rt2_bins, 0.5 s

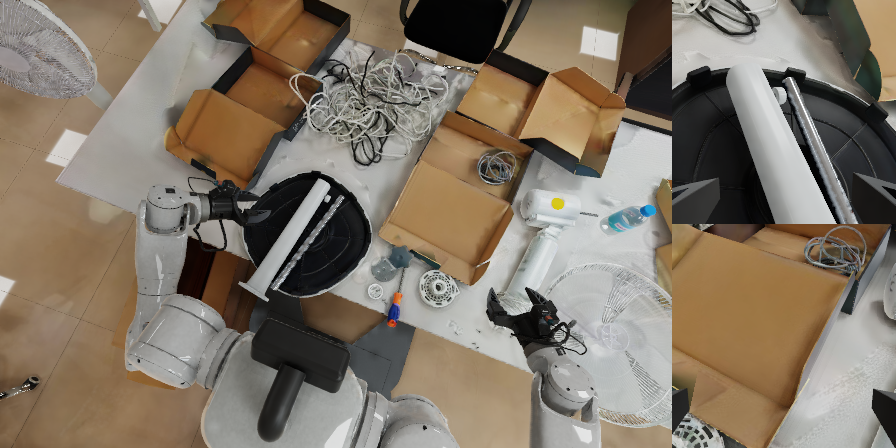R 363 -413 221, 77 32 -56, 38 -92 0, 89. L 353 293 206, 53 -58 -62, -50 -80 32, 73. Camera 100 -35 1120, 29 12 -95, 37 -93 0

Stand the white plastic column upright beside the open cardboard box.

0 128 128 128 128 128 128 2 116 113 107 150 180 127 51
